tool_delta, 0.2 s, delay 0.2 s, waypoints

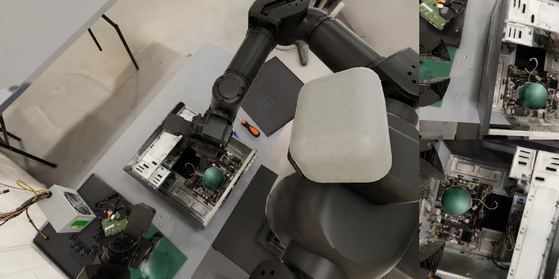R -8 745 216, -6 100 3, 35 0 94, 92. L -176 763 -16, 13 95 28, 89 0 -45, 23. Camera 985, 0 93 35, 100 0 0

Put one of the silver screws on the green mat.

R506502487500502500501 L500482549505502488499
